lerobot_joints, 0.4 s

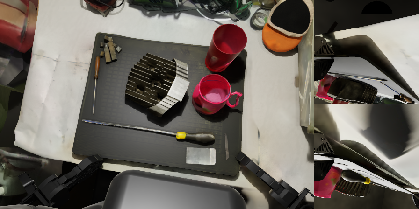R joints -65 -94 146 -116 67 17 -43, 192 -242 28, 56 76 -31, -2 39 92, 11. L joints 92 36 14 -135 114 14 -20, 114 194 36, 68 -58 -46, 55 -1 83, 7. Camera 151 21 856, 20 2 -98, 16 -99 1
{"right_j1.pos": -65.3, "right_j2.pos": -94.3, "right_j3.pos": 145.8, "right_j4.pos": -116.2, "right_j5.pos": 67.3, "right_j6.pos": 17.5, "right_j7.pos": -43.2, "right_grip.pos": 10, "left_j1.pos": 92.1, "left_j2.pos": 36.0, "left_j3.pos": 13.9, "left_j4.pos": -134.8, "left_j5.pos": 113.9, "left_j6.pos": 13.8, "left_j7.pos": -19.5, "left_grip.pos": 7}

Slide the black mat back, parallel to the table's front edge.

{"right_j1.pos": -64.6, "right_j2.pos": -94.3, "right_j3.pos": 147.0, "right_j4.pos": -116.5, "right_j5.pos": 66.8, "right_j6.pos": 18.6, "right_j7.pos": -44.4, "right_grip.pos": 0, "left_j1.pos": 91.5, "left_j2.pos": 36.4, "left_j3.pos": 13.9, "left_j4.pos": -135.3, "left_j5.pos": 113.9, "left_j6.pos": 13.9, "left_j7.pos": -18.9, "left_grip.pos": 0}
